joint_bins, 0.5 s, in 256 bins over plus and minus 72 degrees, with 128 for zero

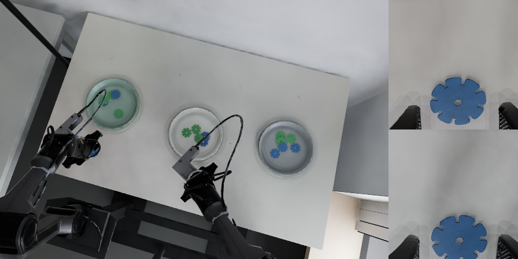R joints 48 108 -60 2 48 -16, 209 -47 26, -1 -1 -100, 90 -44 -1, 43. L joints 9 84 -32 -5 39 -49, 201 323 28, -1 -1 -100, 89 -46 -1, 43. Camera 224 -37 986, 15 6 -99, 29 -96 -1

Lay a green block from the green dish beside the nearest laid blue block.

118 142 96 128 144 76 117 117 142 99 130 141 136 117
